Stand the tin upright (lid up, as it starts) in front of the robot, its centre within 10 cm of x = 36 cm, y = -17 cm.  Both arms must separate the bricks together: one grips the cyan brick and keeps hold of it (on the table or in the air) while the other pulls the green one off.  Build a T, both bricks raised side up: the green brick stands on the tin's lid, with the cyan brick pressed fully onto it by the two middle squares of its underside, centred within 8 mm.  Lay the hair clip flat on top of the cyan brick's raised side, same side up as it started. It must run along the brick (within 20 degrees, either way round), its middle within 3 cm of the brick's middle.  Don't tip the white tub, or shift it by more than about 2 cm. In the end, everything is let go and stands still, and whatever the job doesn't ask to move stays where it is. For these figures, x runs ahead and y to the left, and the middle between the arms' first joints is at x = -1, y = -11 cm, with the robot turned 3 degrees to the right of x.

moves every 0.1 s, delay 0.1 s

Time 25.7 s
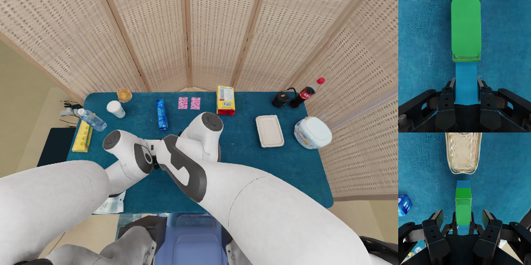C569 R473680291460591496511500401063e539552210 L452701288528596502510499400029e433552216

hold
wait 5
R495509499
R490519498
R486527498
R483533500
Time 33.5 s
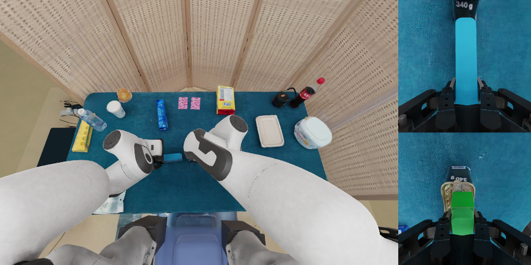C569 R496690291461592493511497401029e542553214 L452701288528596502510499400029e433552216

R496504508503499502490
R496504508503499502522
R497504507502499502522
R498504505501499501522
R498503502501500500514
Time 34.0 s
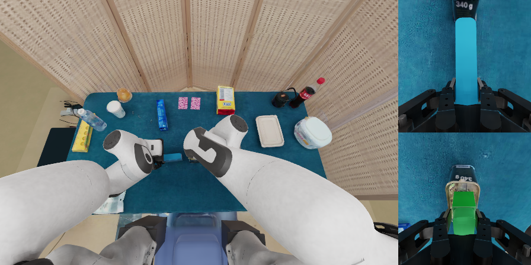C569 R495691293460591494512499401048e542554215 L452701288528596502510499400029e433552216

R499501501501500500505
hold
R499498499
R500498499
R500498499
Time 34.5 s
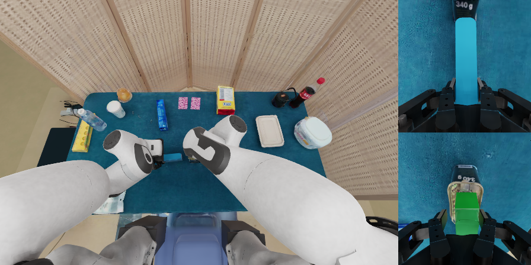C569 R495692294460591495512500401051e542554215 L452701288528596502510499400029e432552216

R501498499
R501498499
R501498499
R510487500500500500510 L500488508
R518477501500500500510 L500477517
R533465502499500500518 L508460529
R545456500498499500511 L517446536
R553460497498500499514 L526446534
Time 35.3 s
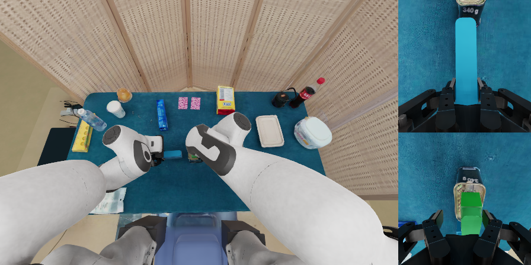C569 R502684297459591497512502401072e545552211 L455692296527596503508501400029e431551213

R556466495497500499505 L530451527499497500490
R555475492497500499500 L532460521498497500490
R540485489497499498500 L525475511498497501490
R540489489497498498500 L528479509497498501490
R541489489497497498500 L530480508497498501490
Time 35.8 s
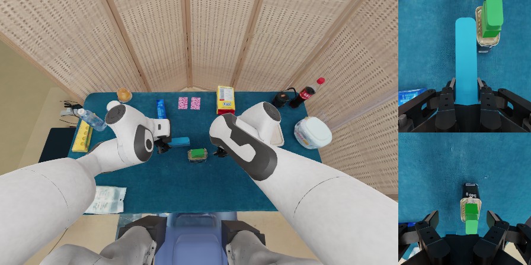C569 R516675299459591499509503400077e549550204 L465680303529596505509502400029e430550209

R548487490497497499500 L536477510497498501490
R540489491497498499500 L529481509498498501490
R542487492497498499506 L525483508498498502490
R540487493497497499506 L520487506498498502490
R539487493497497499500 L517488506497498502490
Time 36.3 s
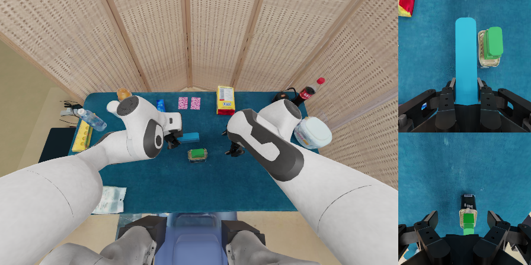C569 R530672299459591498510503401083e552549201 L476674306529596505509502400029e432550208

R537487494497497499500 L515490506497498502490
R529490494496498499500 L511493505497498502490
R524491493496498498500 L506496504498498502490
R521493493496497498500 L503499502498498502490
R519494493496497498500 L501501502497498502490
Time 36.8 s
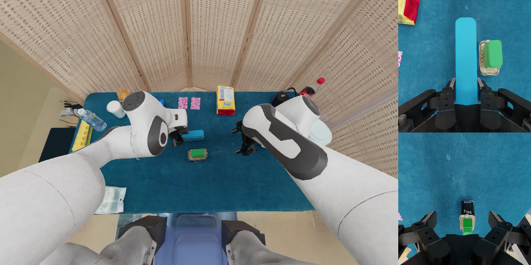C569 R539669300459591498510503401083e554549200 L480671307530595505509502400029e432550208

R519494492497498499500 L500501501497498503490
R519494492497498499500 L500501501497498503490
R518495492496498499500 L500501502498499502490
R518494492496497499500 L501501502
R517494492496497499500 L500501502
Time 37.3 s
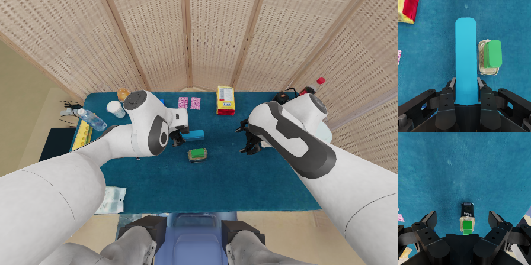C569 R543668300459591498510503401083e554549200 L480670307528596504510501401029e432550209

R514496492497498498500 L499502502
R512497491497498498500 L498501501
R509498491496498498500 L498500501
R509498491496498498500
R508498491496498499500
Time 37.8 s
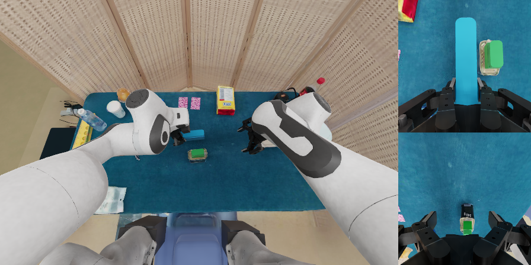C569 R544667301459591498510503401083e555549200 L480671308528596503511500401029e433550210

R508498491496498499500
R507498492497499499500
R505498495
R502498497
hold
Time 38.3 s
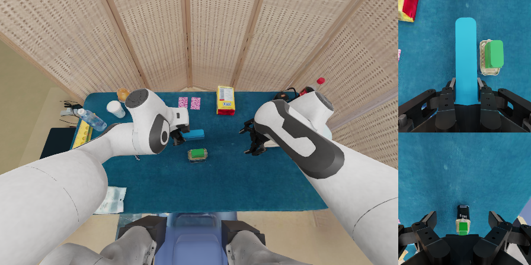C569 R546667298460591495512500401083e555549199 L480671308528596503511500401029e433550210

hold
hold
hold
hold
L505500489
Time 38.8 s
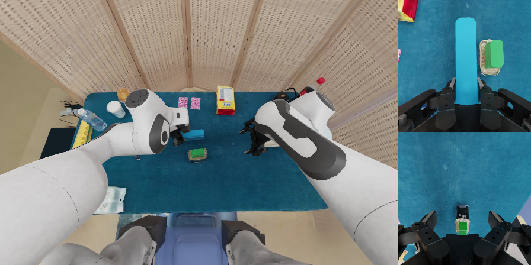C569 R546666298460591495512500401083e555549199 L480671308528596503511500401029e433550209

L510500480
L515501469
L517501463
L516500463501497500490
L513499469501497500490
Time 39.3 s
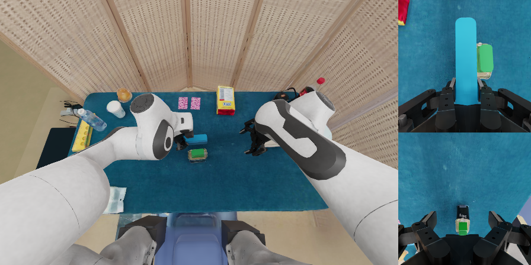C569 R546666298460591495512500401083e555549199 L485672299527596500508498400029e433550206

L510502475502497499490
L507504480503497499490
L506506484503497499490
L506506486502497499490
L506507490502497499490
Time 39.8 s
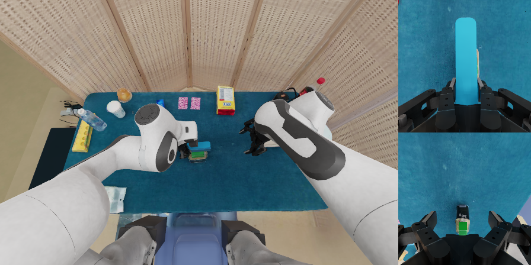C569 R546666298460591495512499401083e555549199 L487673294526597500508498400029e432549203

L505508493502496498490
L504509495502496498490
L504511496502496498490
L504510497502497498490
L505509498502497498490
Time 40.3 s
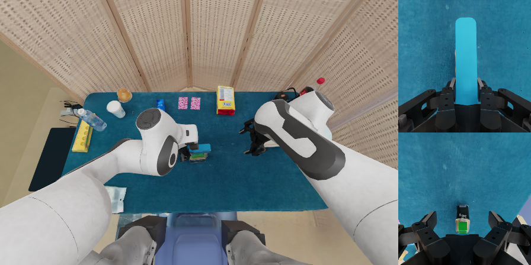C569 R546666298460591495512499401083e555549199 L487675292526597501509499400029e432549202

L505507498502498498490
L505506499
L505506499
L505506499
L504506499
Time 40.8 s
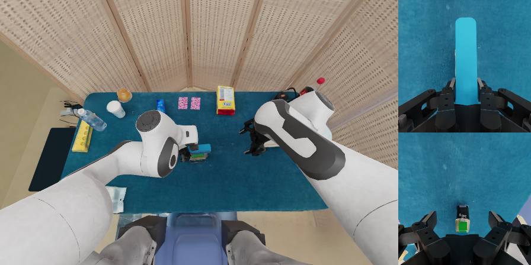C569 R546666298460591495512499401083e555549199 L488676292527596503511500401029e432549203

L502504499
L500502501
L498500502
L498499502
L499499501
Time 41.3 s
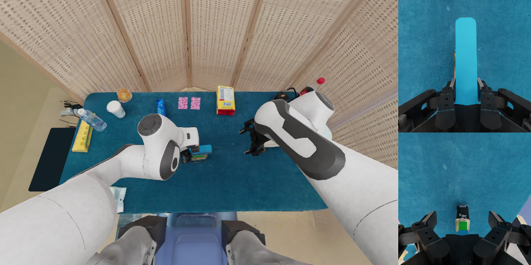C569 R546666298460591495512499401083e555549199 L488677292528596503511500401029e433549203

hold
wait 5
L500502500
L500505500
L500508500
L499511500
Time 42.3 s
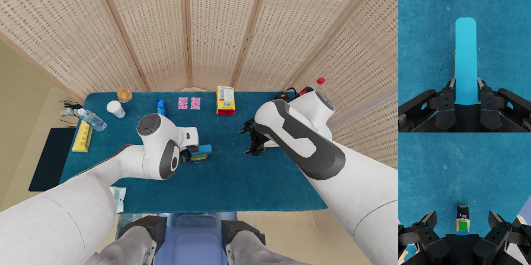C569 R546666298460591495512500401083e555549199 L488677292528596503511500401029e433549204

L499510500
L499511500
L499511500
L499511500
L499511500
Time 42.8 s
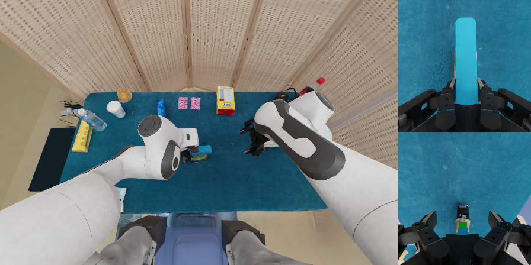C569 R546666298460591495512500401083e555549199 L488680292528596503511500401029e434550206

L499509500
L499507500
L500505500
L500503500
L500502500
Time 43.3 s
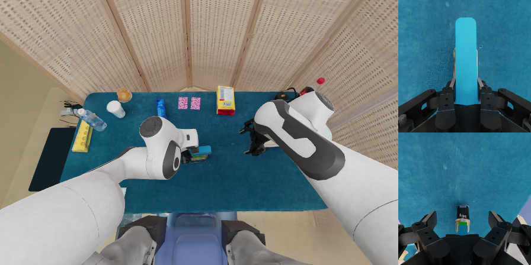C569 R546666298460591495512500401083e555549199 L488682292528596503511500401029e435550207

L500502500
L499502500
L499502499
L499502499
L499502499
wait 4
L499501499499500501522
L499501499499500501522
L499501499499500501522
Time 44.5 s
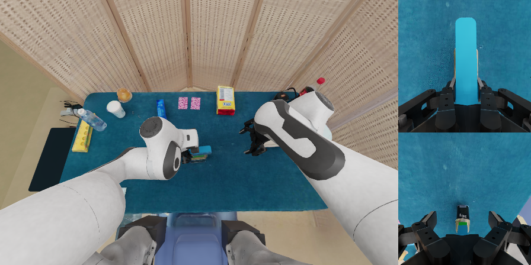C569 R546666298460591495512500401083e555549199 L488682292528596503511500401036e435550207

L500500500500500500515
L501498502500500500507
L501496502
L501496502
L501496502
L501496502
L501496502
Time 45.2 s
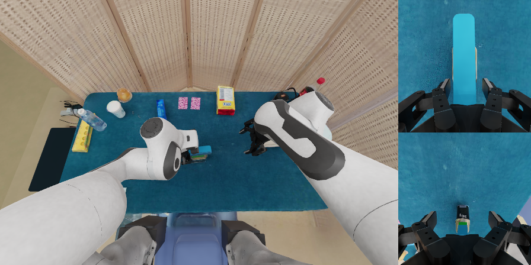C569 R546666298460591495512500401083e555549199 L488683292527596503511500401051e435550208

L501497501
L500498500
L499485499500500500507
L499473499500500500507
L496456498499500500514
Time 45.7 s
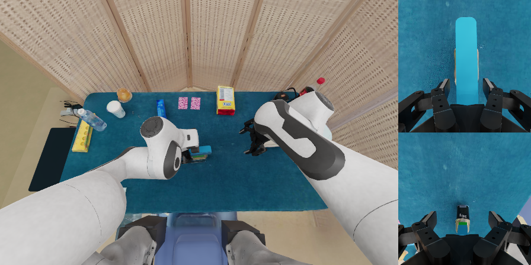C569 R546666298460591495512500401083e555549199 L489679293527596504510501400059e433550205

L492445497499501501509
L476460497499505502505
L462479497500508503500
L452499496500511504500
L448514496500514505500
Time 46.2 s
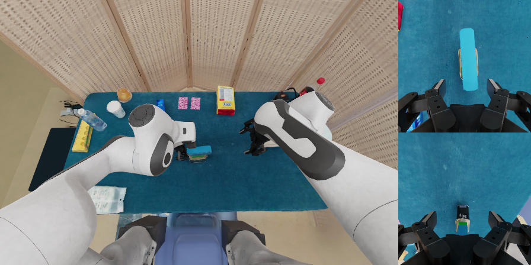C569 R546666298460591495512500401083e555549199 L482667294526597503503503400065e429549198

L448521494500516506500
L449522493500516506500
L450521494500517505493
L451521495500517505493
L451521496500517505495
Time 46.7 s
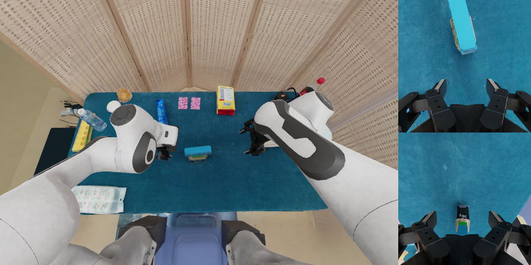C569 R546666298460591495512500401083e555549199 L464673294519598501484504401057e426549198

L451523497500516505500
L451524498500516505500
L451524499500517505500
L451524500501517505493
L451525500501517505493
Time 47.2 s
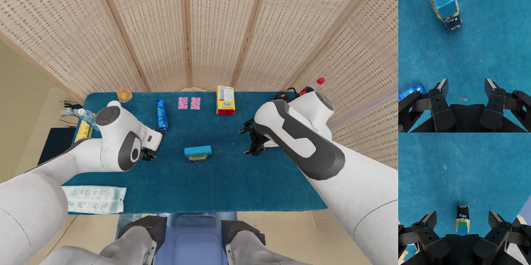C569 R546666298460591495512500401083e555549199 L444680294513599498463503407053e425549201

L451525501501516506495
L451526501501516506500
L451526501502516505500
L451526501502517505500
L452527500502516505494
